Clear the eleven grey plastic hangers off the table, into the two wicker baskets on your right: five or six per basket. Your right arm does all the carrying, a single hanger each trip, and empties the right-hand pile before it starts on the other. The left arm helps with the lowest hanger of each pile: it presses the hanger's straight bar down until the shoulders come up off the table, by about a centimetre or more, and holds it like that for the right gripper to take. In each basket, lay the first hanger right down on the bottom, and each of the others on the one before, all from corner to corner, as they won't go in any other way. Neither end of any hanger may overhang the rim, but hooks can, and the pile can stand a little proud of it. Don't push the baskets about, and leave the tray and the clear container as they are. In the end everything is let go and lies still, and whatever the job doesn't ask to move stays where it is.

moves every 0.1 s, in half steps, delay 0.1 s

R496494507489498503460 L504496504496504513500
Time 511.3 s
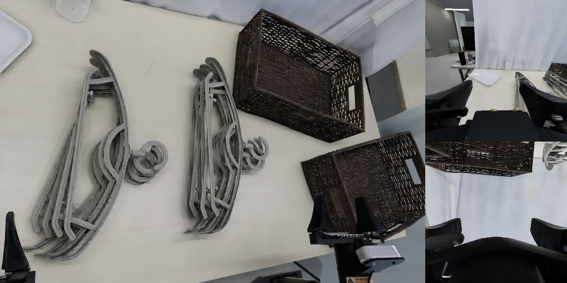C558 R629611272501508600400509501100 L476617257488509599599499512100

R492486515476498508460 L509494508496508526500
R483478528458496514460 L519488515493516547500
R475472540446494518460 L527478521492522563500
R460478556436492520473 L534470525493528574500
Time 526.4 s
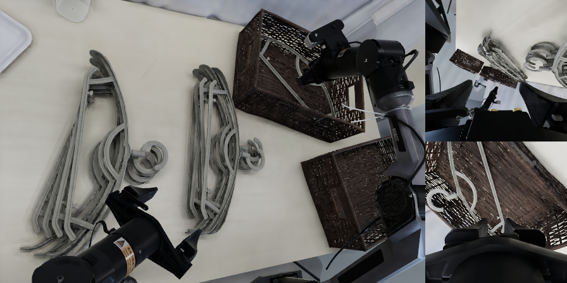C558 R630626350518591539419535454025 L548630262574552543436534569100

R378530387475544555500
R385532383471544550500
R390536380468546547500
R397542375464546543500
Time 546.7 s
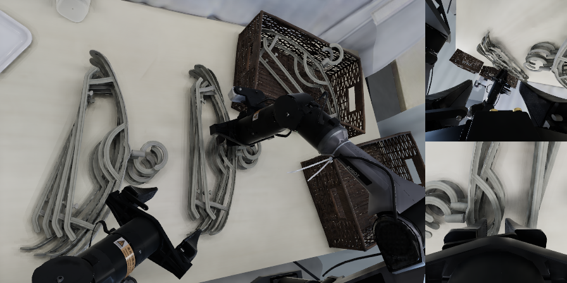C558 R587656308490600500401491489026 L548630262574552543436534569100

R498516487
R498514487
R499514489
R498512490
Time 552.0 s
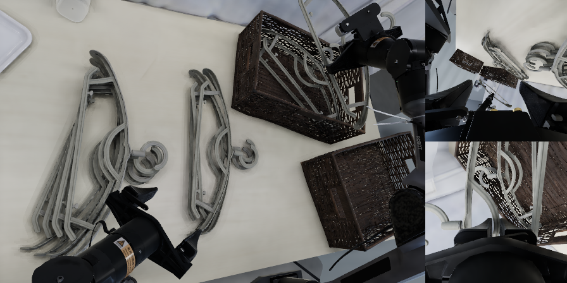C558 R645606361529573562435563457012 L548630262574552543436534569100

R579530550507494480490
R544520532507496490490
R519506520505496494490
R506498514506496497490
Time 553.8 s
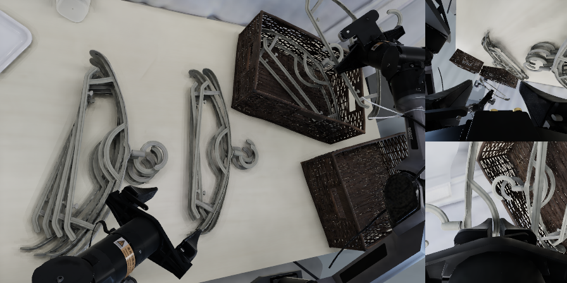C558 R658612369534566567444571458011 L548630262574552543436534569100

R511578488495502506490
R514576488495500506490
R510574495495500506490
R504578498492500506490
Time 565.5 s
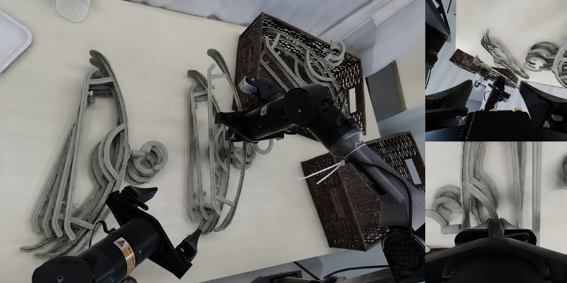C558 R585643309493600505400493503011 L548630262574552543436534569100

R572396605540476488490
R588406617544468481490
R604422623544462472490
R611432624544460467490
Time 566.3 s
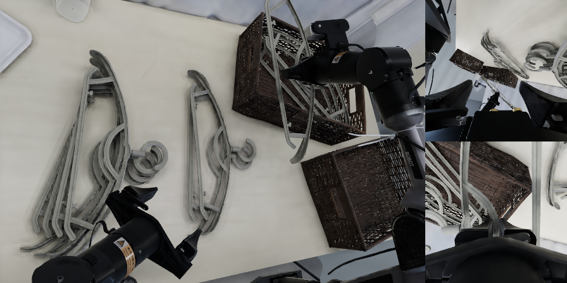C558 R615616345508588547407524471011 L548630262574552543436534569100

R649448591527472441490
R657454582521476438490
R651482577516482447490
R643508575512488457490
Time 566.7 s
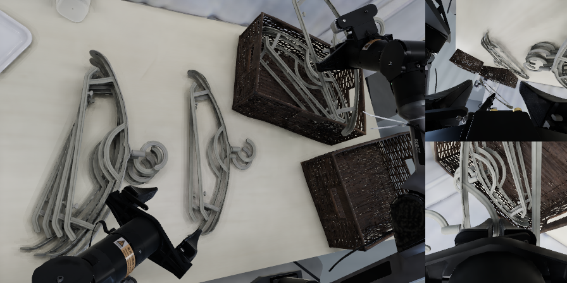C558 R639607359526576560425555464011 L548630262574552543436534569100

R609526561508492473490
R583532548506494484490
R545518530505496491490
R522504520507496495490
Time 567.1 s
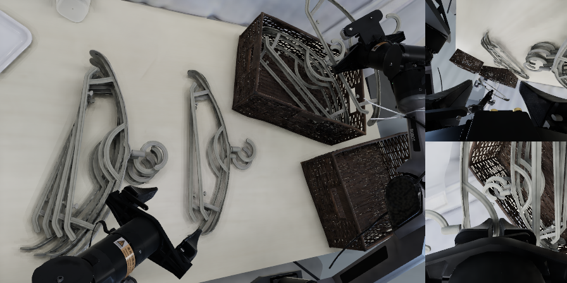C558 R657612367534570563435566462011 L548630262574552543436534569100

R505496515507496498490
R502496513504496498490
R503498508
R503498508
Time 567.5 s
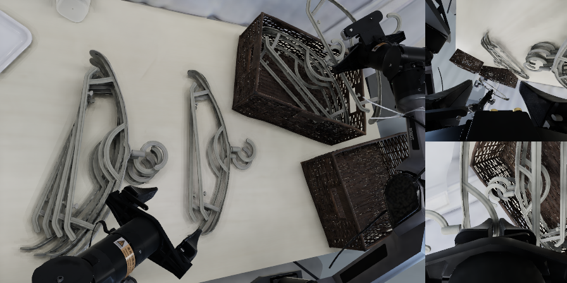C558 R658612368534569564436567463011 L548630262574552543436534569100

R505500507
R503500506
hold
hold
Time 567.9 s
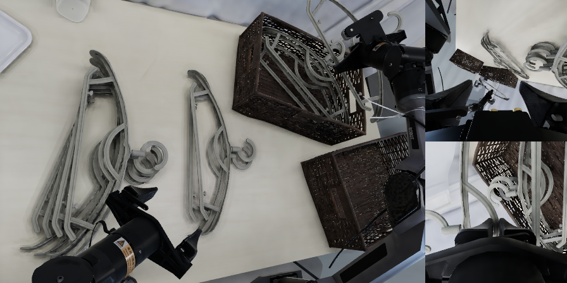C558 R659612368534568565437568462010 L548630262574552543436534569100

hold
hold
hold
R500506500504502498490
R500512500508502497490
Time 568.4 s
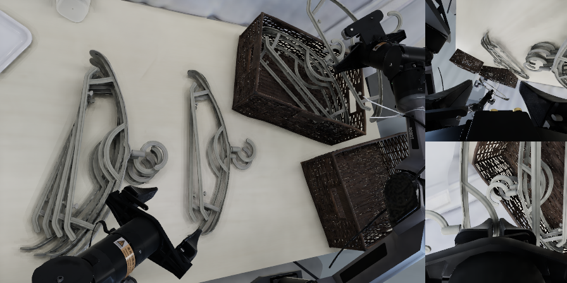C558 R659612369534568565437568463010 L548630262574552543436534569100

R503536497506502500490
R504550493501500501490
R507558490493498502490
R512562489487498502490
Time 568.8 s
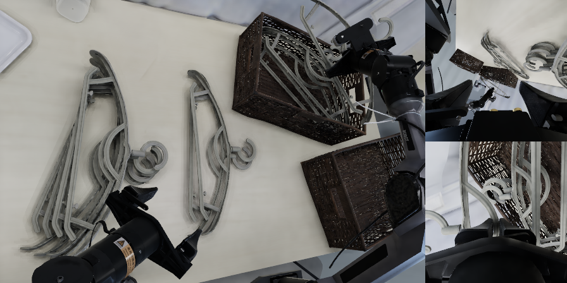C558 R659619369533567566436568463010 L548630262574552543436534569100

R510562495477498498490
R503570500467498495490
R496568499460498494490
R491566492456498495490
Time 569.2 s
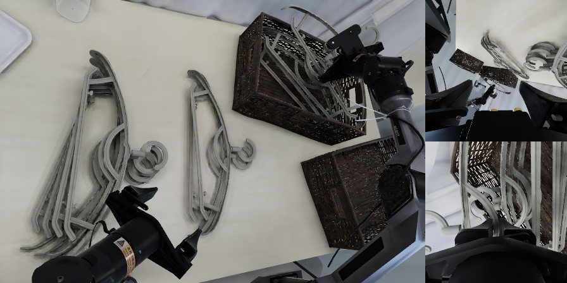C558 R660628369533573559437564456010 L548630262574552543436534569100

R492564488460498496490
R493566483464498498490
R495560485476500497490
R495552488484500497490
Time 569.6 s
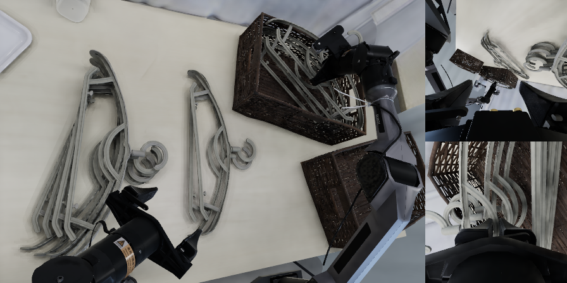C558 R659638369534582546438556445010 L548630262574552543436534569100

R498534490491500498490
R500518492493500496490
R500516492493500496516
R500516492493500496516
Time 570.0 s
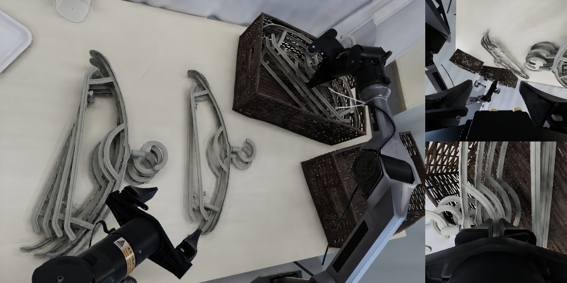C558 R659641369534584543438554443012 L548630262574552543436534569100

R500514492493500496512
R498510490494500497500
R497506492
R497506494
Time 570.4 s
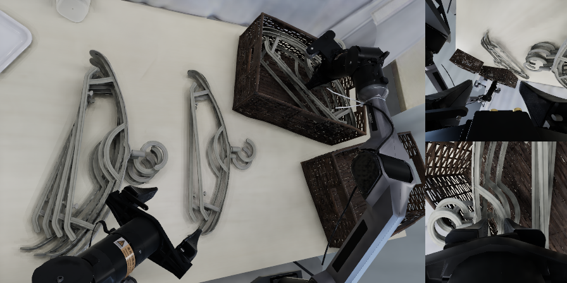C558 R660643368535584542439554442025 L548630262574552543436534569100

R497504494
R498502496
hold
hold
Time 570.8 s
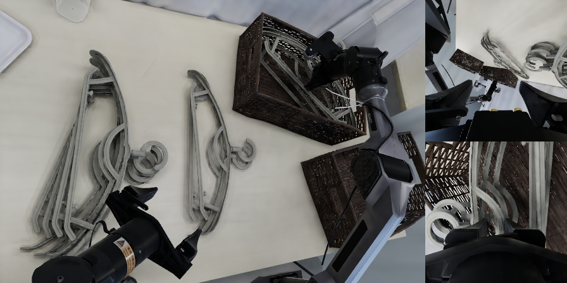C558 R659643367535584541439554441025 L548630262574552543436534569100

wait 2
R492474490
R486450482
R482404478
R481368480
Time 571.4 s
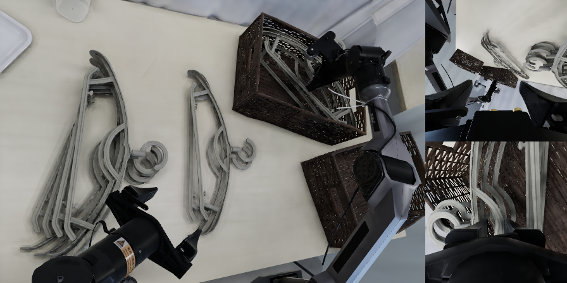C558 R659640365535585539439553441025 L548630262574552543436534569100

R434380486511498515500
R388408493517498532500
R348456487515502546500
R330492474506506554500
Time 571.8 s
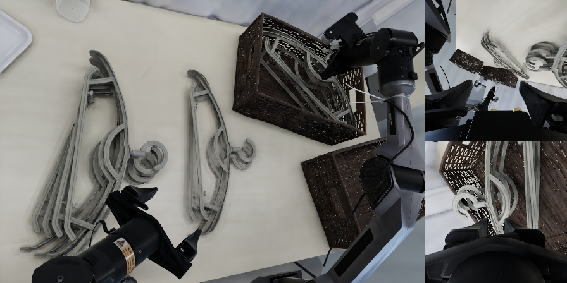C558 R648622363529585544435551445025 L548630262574552543436534569100

R329512454497512557500
R334516445494514557500
R344514435492518554500
R347514427489520554500
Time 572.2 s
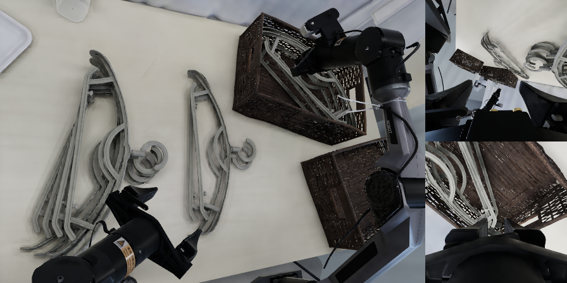C558 R621624355507592540419528448025 L548630262574552543436534569100

R357518414483524552500
R365522405478526548500
R387538393474530538500
R405552385468530530500
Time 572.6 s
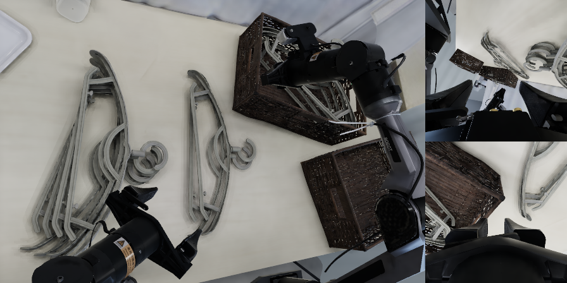C558 R599629338488595528409501459025 L548630262574552543436534569100

R436572380464532519500
R458586379462532509500
R476594392466528502500
R484596405472524499500
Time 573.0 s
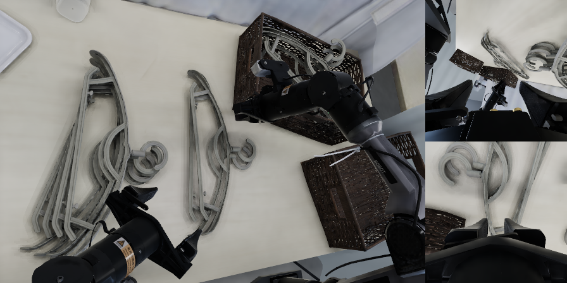C558 R590642317485598509404488477025 L548630262574552543436534569100

R484580443484516499500
R486566474494510500500
R486538498500506503500
R490522505
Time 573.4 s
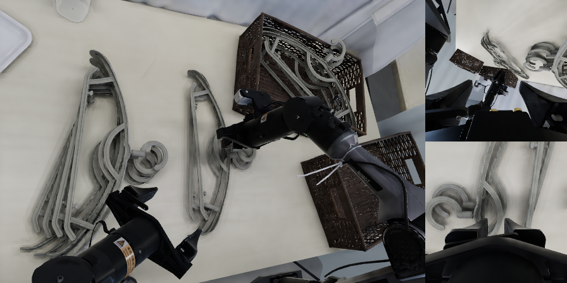C558 R588654306488599500402488486025 L548630262574552543436534569100

R493510505
R492506503
R493506502
R494506503
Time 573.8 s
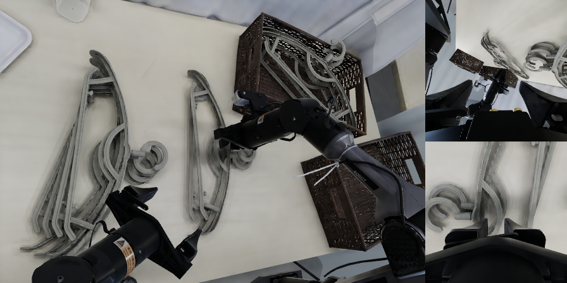C558 R588656306488599500402488487025 L548630262574552543436534569100

R496506502
R497504500
hold
hold
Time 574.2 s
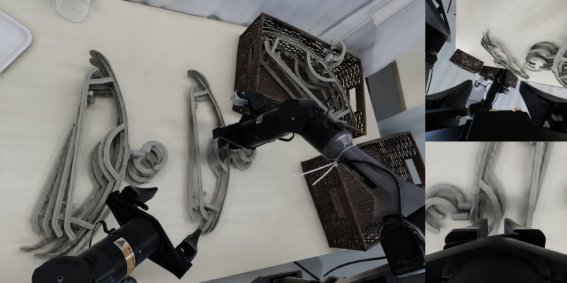C558 R587656306487599500402487488025 L548630262574552543436534569100

hold
R497512500
R496526502
R494534500
R494534500
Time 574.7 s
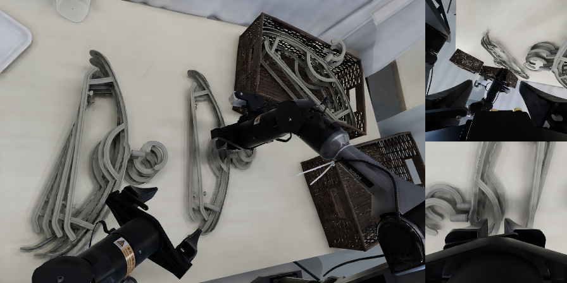C558 R587659306487599500402487488025 L548630262574552543436534569100

R494528500
R496524502
R496518502
R496514502
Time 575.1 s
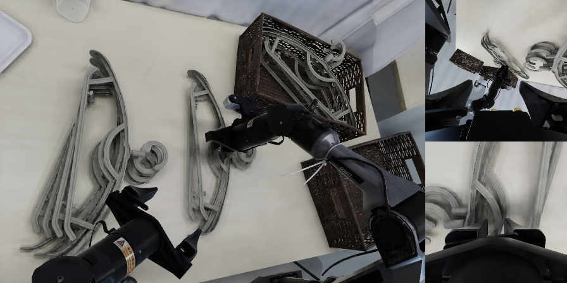C558 R586664306487599500401487489025 L548630262574552543436534569100

R497508500
hold
hold
hold
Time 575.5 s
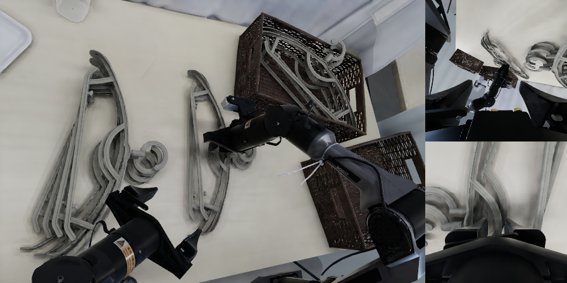C558 R586665306487599500401487489025 L548630262574552543436534569100

hold
R500500500500498500475
R500500500500498500475
R500500500500500500488
R500500500500500500488
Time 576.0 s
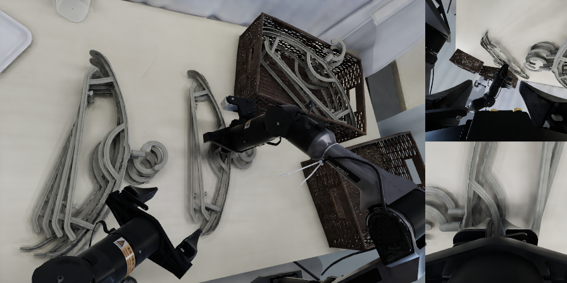C558 R586665306487599500402487488013 L548630262574552543436534569100

R500500500500500500488
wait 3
R500486500
R500474500
R500458500
R500442503
R499420504
R499406504
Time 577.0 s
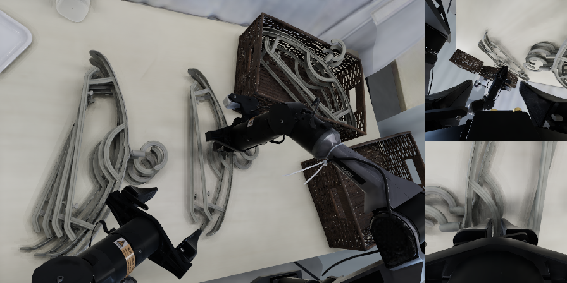C558 R585661306486599500402486487013 L548630262574552543436534569100

R502428504
R503456503
R506480503
R506486503
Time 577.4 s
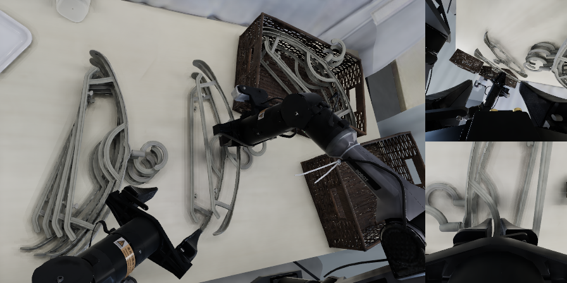C558 R585652306486599499402486487013 L548630262574552543436534569100

R504486504
R504488504
R503492503
R501496501
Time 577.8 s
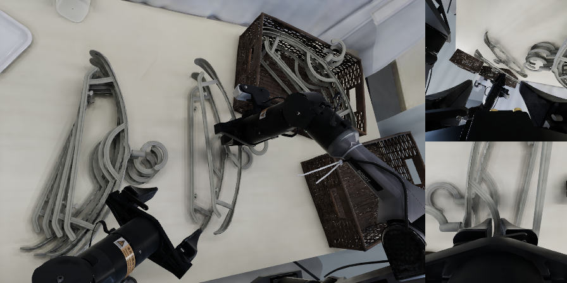C558 R585651306486599500402486488013 L548630262574552543436534569100

hold
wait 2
R505472512504502501490
R508446524509504502490
R525408544520506502490
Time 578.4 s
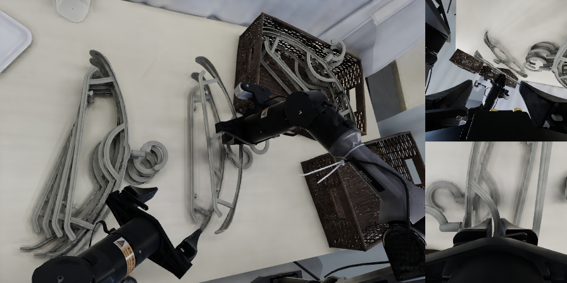C558 R585648307486599502402486488013 L548630262574552543436534569100

R544384559527510500490
R572386584538502491490
R592400601544492481490
R608420616548480471490
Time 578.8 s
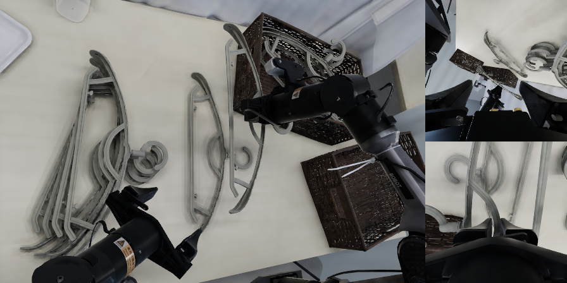C558 R592630318487598518401489488013 L548630262574552543436534569100

R616432623549474461490
R620436624549468455490
R623442624545466449490
R628442615540466444490
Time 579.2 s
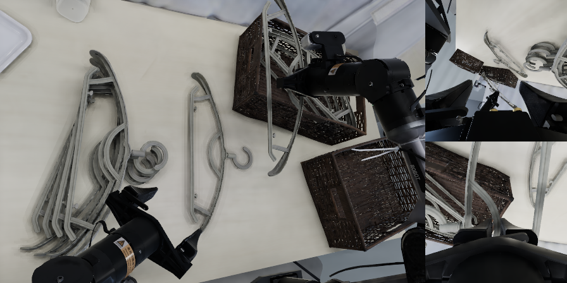C558 R610617337502590543404514475013 L548630262574552543436534569100

R633438609536468439490
R642442596529468432490
R650446587523470429490
R649476577514474434490
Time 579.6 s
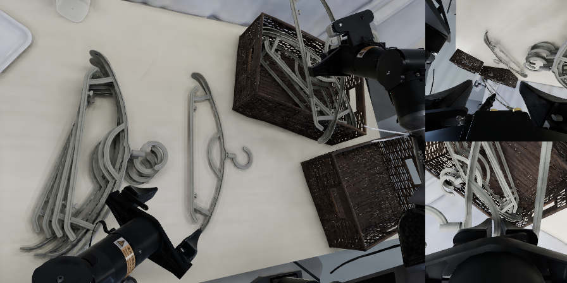C558 R632608353520577560420549464013 L548630262574552543436534569100

R644500570507478444490
R612524558502484462490
R585534547500488476490
R545522530501492487490
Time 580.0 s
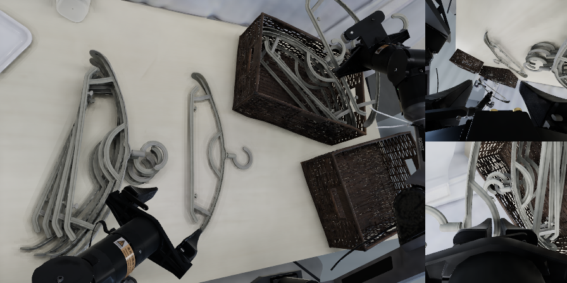C558 R654608363533568565441569458013 L548630262574552543436534569100

R519510520503494494490
R505500512504496498490
R501498511
R502498510
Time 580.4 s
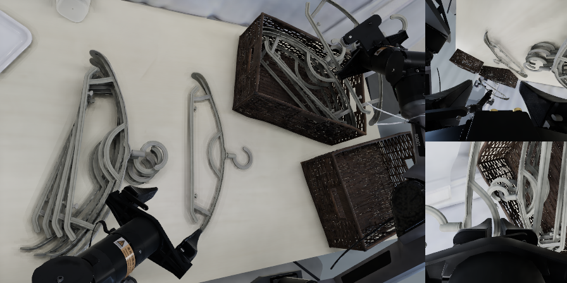C558 R658610365534567565445571456013 L548630262574552543436534569100

R502498510
R502500507
R502502504
R500504503
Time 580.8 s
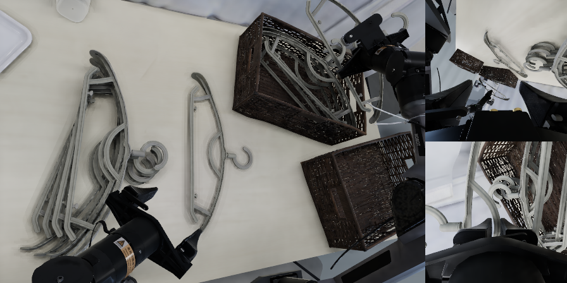C558 R658609366534566567445572457013 L548630262574552543436534569100

hold
hold
hold
hold
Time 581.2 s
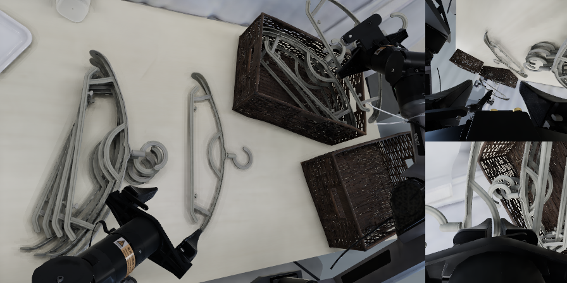C558 R658610366534566567445572457013 L548630262574552543436534569100

hold
R501510501500502500490
R503522503500504503490
R510542498497504503490
R517560491493502499490
R517568493483500495490
R510570498477500493490
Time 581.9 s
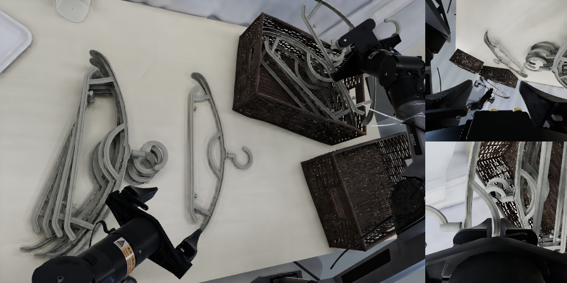C558 R659616366533568566444570456013 L548630262574552543436534569100

R503566503470500489490
R497560503465498488490
R492550500465498488490
R486544495467498489490
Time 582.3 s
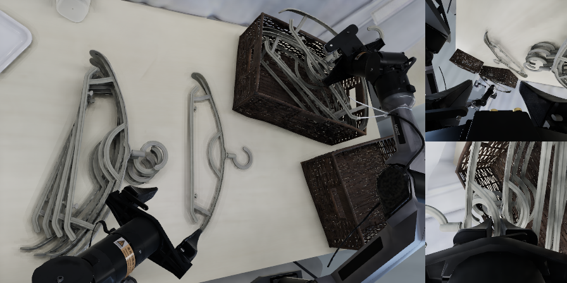C558 R660627367536575555446565447013 L548630262574552543436534569100

R488540492477498493490
R492538490485500492490
R495524493493500496490
R498516493496502496490
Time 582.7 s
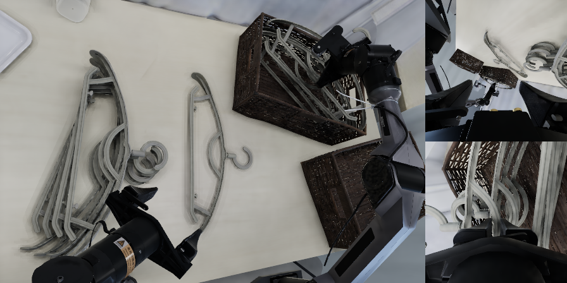C558 R658633367538579548450561439013 L548630262574552543436534569100

R498508493497502497514
R498508493497502497514
R497506494496502499510
R497504494
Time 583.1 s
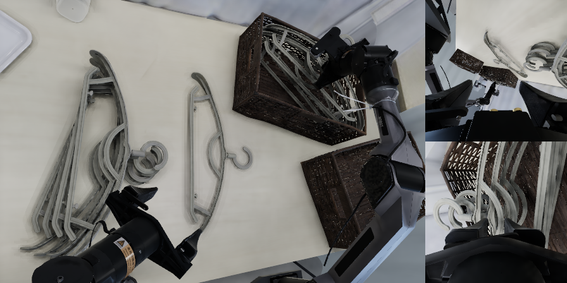C558 R659634367539579547450561439025 L548630262574552543436534569100

R497504494
R498504496
hold
hold
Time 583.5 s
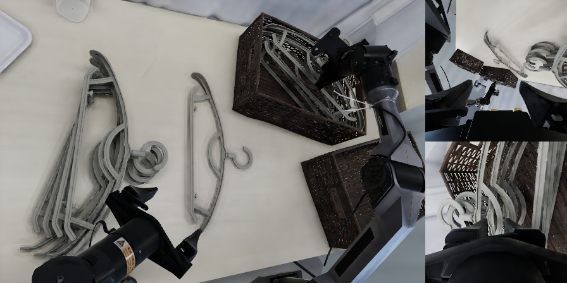C558 R659634366539579546450561438025 L548630262574552543436534569100

hold
hold
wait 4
R491474489
R483450480
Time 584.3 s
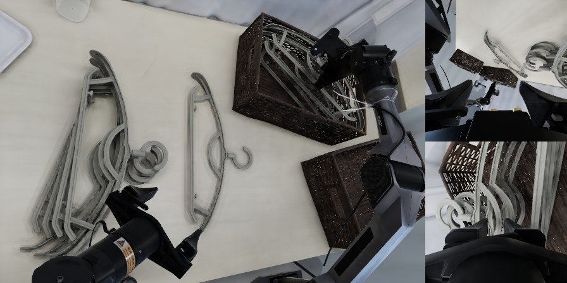C558 R659634366540580546450560438025 L548630262574552543436534569100

R460416470503502508500 L507496531500492506460
R442390466505504515500 L513492560501482511460
R394422469509512538500 L525490606498464520460
R354464468510520555500 L534492636494450527460
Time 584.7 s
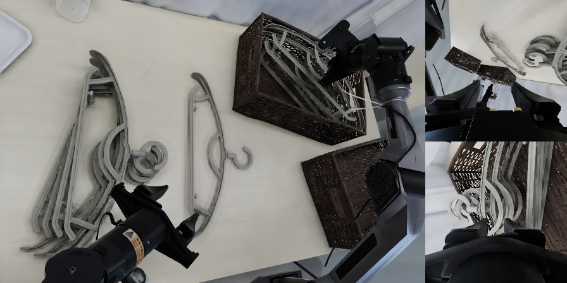C558 R653622362537581545446559440025 L550628268570554547432531566059

R330506465506528568500 L541500642489438533460
R324528457501534574500 L545508632486432536473
R327534444494538573500 L547530594478430539489
R334530437491540570500 L547546558472430540500
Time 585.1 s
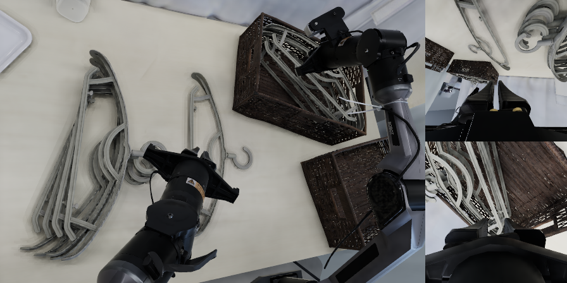C558 R626622357516588544420538453025 L559627291541566563410519539010

R339528428485544567500 L548580495467440543500
R343526420481546566500 L550608448463448544500
R359540405472550558500 L534626417467466540500
R378554393464554549500 L519630407473478533500
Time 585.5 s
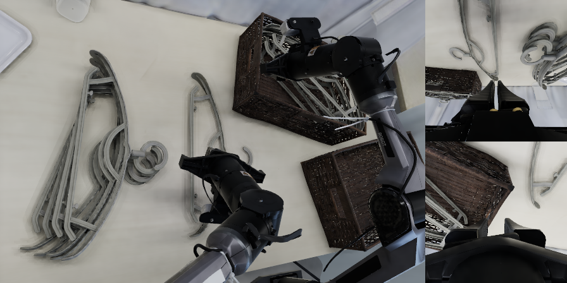C558 R601628344494594533404503474025 L570639291505581559400501508009

R412576380455556532500 L498610436484488523500
R437590373449556518500 L493588466492492515500
R462596377449550505500 L488552489496494507500
R478596381450544496500 L489528498
